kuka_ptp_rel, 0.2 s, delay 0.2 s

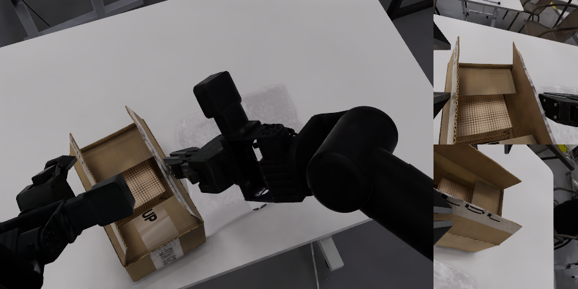R joints -22 -18 37 -92 -51 48 -9, 481 21 162, 48 57 -67, 49 -81 -33, 9. L joints -14 41 -41 -109 -28 35 -31, 492 173 177, 66 -28 -70, -75 -17 -64, 51. Camera 144 62 926, 41 -13 -90, -30 -95 0

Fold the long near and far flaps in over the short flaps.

R: PTP_REL {A1 -0.66, A2 -0.17, A3 1.96, A4 1.15, A5 -1.33, A6 -1.98, A7 -0.88}
R: GRIP(7.8)
L: PTP_REL {A1 -0.47, A2 -1.26, A3 -0.69, A4 1.59, A5 -0.47, A6 -0.28, A7 0.59}
L: GRIP(50.5)
